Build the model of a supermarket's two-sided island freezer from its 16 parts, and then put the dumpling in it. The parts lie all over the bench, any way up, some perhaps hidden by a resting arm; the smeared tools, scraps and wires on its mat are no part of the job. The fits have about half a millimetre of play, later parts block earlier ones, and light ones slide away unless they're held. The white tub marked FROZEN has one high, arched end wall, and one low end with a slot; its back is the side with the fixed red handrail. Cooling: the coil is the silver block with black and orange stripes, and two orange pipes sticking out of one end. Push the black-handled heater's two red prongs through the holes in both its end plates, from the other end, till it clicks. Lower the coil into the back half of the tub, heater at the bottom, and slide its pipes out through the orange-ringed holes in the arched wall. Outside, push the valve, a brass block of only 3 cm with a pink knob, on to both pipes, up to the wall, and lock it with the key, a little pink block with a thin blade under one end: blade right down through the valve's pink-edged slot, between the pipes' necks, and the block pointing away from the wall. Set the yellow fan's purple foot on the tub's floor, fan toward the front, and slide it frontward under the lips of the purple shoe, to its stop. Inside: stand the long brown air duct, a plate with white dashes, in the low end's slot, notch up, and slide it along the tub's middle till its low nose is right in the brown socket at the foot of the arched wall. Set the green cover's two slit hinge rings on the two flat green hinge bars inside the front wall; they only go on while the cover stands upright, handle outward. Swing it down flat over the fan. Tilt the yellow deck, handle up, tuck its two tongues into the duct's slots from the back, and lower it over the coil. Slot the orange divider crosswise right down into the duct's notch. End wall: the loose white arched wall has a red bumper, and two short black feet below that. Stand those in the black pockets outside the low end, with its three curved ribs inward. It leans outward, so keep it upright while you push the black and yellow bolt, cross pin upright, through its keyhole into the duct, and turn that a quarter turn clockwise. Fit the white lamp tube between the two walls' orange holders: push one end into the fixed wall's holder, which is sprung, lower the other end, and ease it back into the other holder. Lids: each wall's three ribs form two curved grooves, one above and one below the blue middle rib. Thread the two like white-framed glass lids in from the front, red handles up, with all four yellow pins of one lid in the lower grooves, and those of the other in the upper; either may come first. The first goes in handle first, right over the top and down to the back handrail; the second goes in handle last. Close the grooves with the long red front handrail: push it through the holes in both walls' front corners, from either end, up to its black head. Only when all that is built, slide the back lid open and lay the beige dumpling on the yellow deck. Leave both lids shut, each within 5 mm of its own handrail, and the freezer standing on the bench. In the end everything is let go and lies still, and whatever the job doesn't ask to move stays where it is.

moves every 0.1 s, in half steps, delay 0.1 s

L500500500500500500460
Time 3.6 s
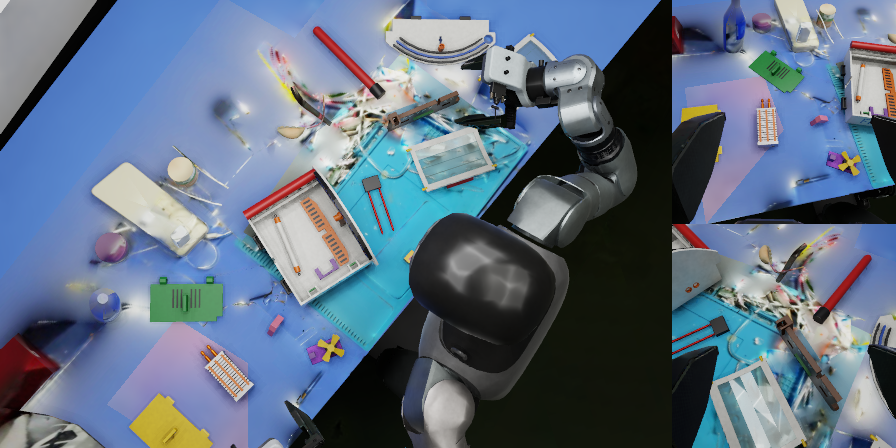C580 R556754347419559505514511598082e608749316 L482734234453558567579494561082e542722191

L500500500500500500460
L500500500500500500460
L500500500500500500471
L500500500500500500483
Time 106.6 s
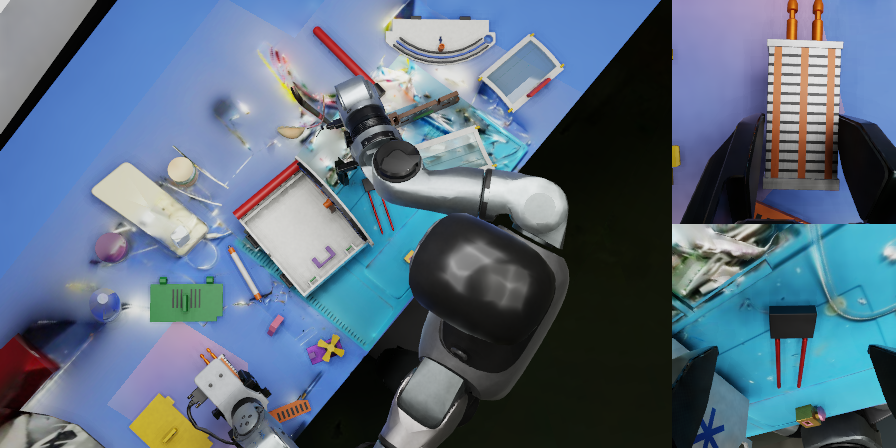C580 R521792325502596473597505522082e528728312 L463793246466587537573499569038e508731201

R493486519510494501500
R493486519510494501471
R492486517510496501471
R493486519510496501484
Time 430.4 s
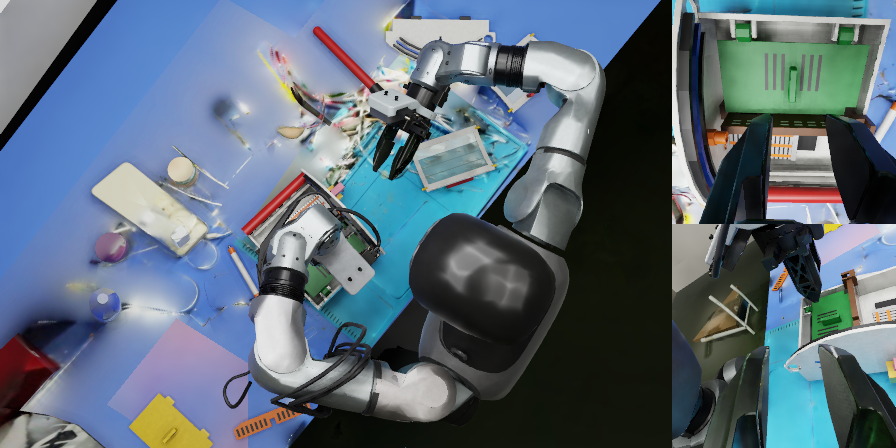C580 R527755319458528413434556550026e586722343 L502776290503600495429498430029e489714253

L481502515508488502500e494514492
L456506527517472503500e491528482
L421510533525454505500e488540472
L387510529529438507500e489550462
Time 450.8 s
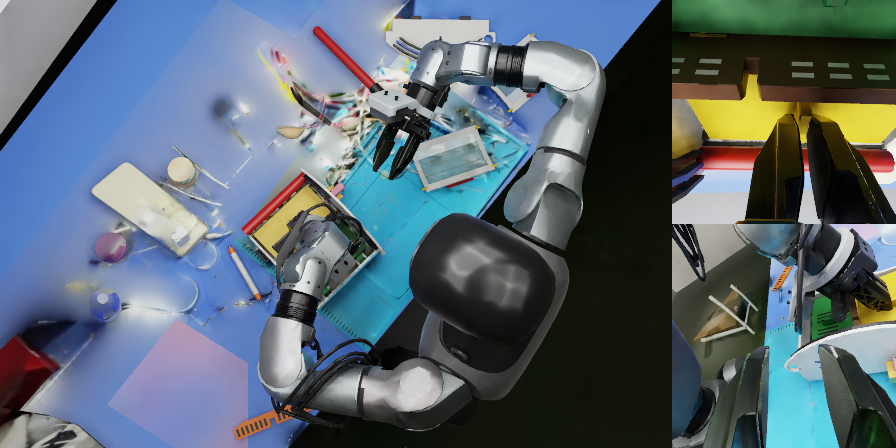C580 R527755319458528413434556550026e586722343 L488791305469590531430500429006e490739249

L497506499494498494495
hold
hold
hold
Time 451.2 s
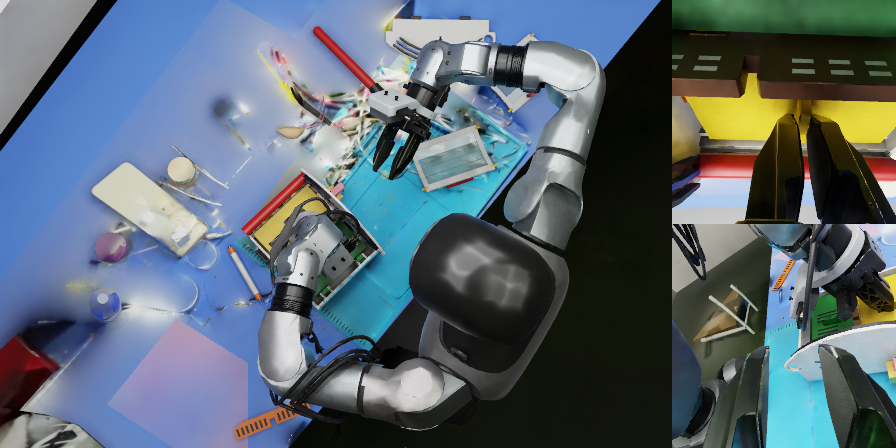C580 R527755319458528413434556550026e586722343 L488792305472592528429500429006e490738251

L500502500499500498514
L500502500499500498510
L500500500500500500506
L496500498
L496500498
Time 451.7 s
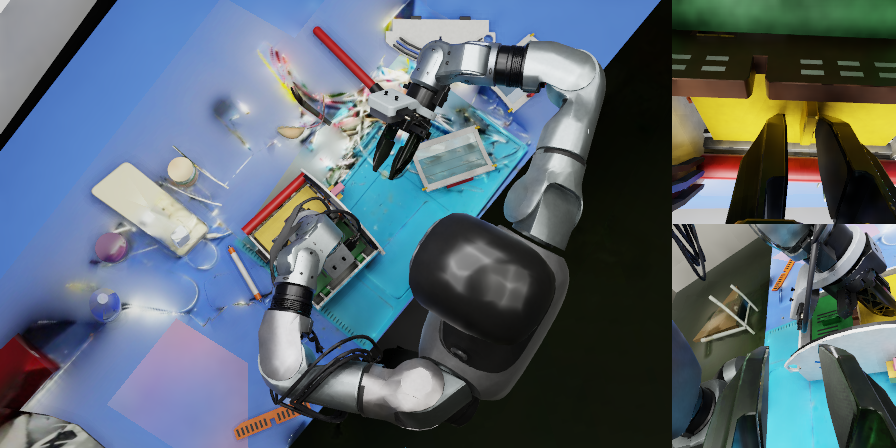C580 R527755319458528413434556550026e586722343 L489792306473592528429501429015e490738251

L496500498
L495500496
L495500496
L496500498
L496500498
L496500498
L496500498
L496500498
L496500498
L496500498
L496500498
L496500498
hold
L503486493
L508472490
L516462492
L518454498
L511466502
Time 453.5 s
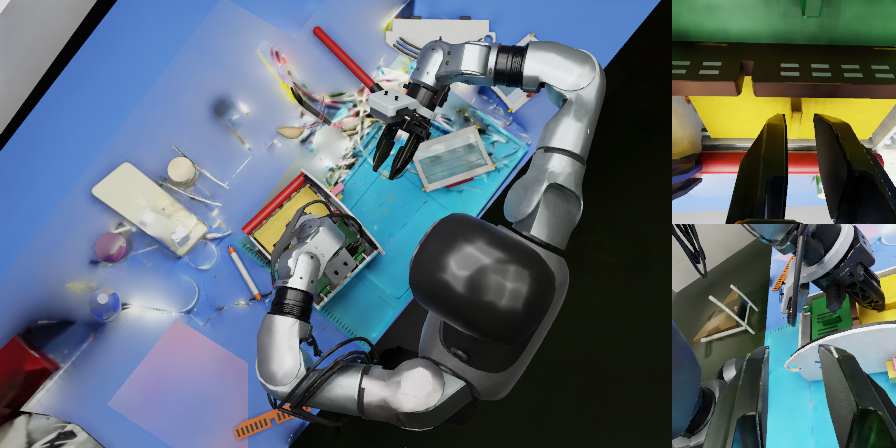C580 R527755319458528413434556550026e586722343 L489790303472593526429498429015e489738249

L506480506
L501488509
L501490509
L501490509
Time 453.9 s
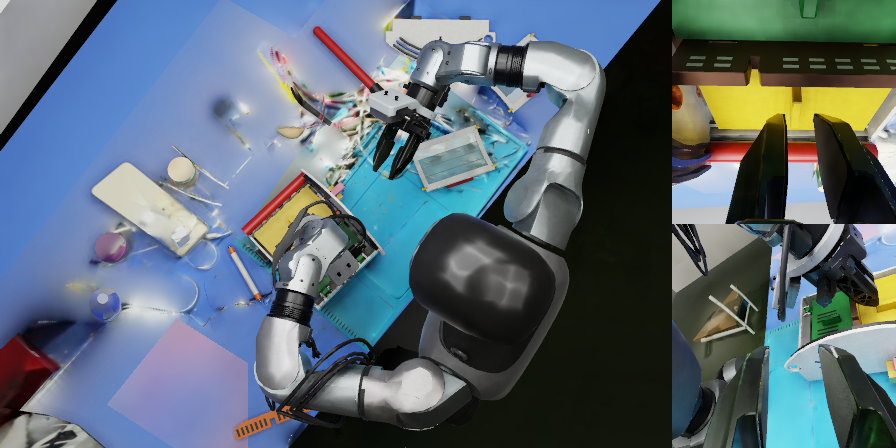C580 R527755319458528413434556550026e586722343 L490787302473593526429499430015e489736249

L499490510
L499490510
L499490510
L501490509
L501490509
L500492507
L502494506
L502494506
L502494506
L502494506
L502494506
L502494506
L502494506
L502496506
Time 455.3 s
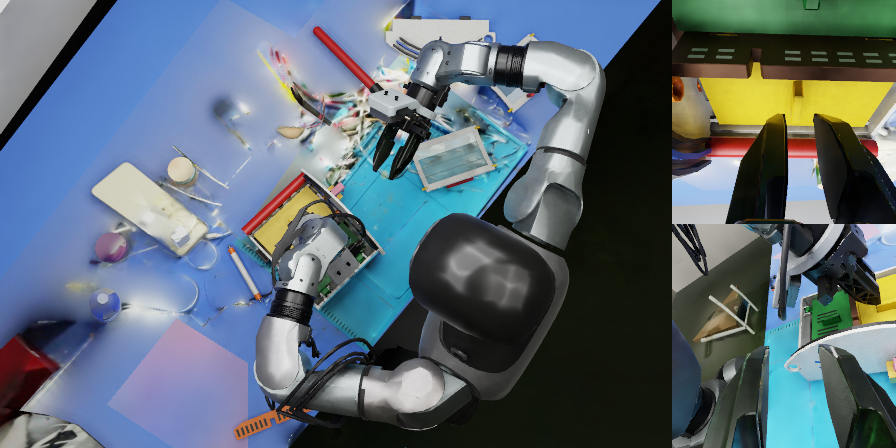C580 R527755319458528413434556550026e586722343 L490786302472592527429499429015e489736249

L502498503
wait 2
R497502507501502497500 L499488496501502497500
R493506512501506494500 L499478491502502492500
R493508514500508493500 L500472486502504489500
